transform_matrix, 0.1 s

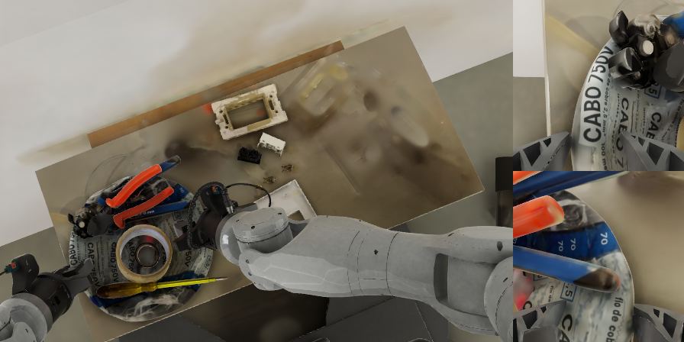R 351 62 25, 47 34 -81, 12 -94 -32, 47. L 348 269 28, 42 -41 -81, -10 -91 41, 33. Camera 119 40 1276, 21 -8 -97, -36 -93 0
right matrix: 0.871 0.123 0.475 0.351 -0.052 -0.940 0.338 0.062 0.488 -0.319 -0.813 0.025; gripper: 0.047
left matrix: 0.902 -0.100 0.419 0.348 0.089 -0.908 -0.409 0.269 0.422 0.406 -0.811 0.028; gripper: 0.033

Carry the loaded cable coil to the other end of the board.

right matrix: 0.867 0.133 0.479 0.350 -0.058 -0.930 0.363 0.085 0.494 -0.343 -0.799 0.044; gripper: 0.004
left matrix: 0.903 -0.106 0.416 0.348 0.094 -0.897 -0.432 0.247 0.419 0.430 -0.800 0.041; gripper: 0.000
